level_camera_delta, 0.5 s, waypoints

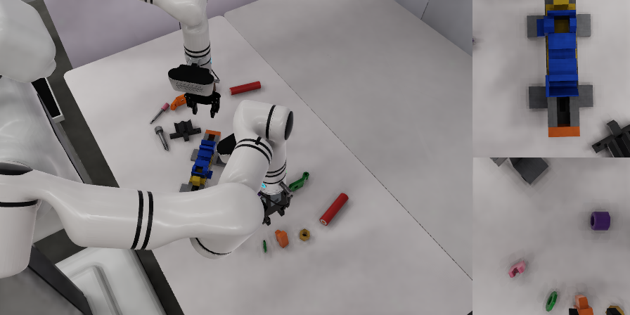R 81 833 425, 10 99 -1, 82 -8 57, 33. L -88 815 722, 0 100 -1, -97 0 25, 43. Camera 935, 0 82 57, 100 0 0

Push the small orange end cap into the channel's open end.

R523497483481488496501 L500500500500500500499
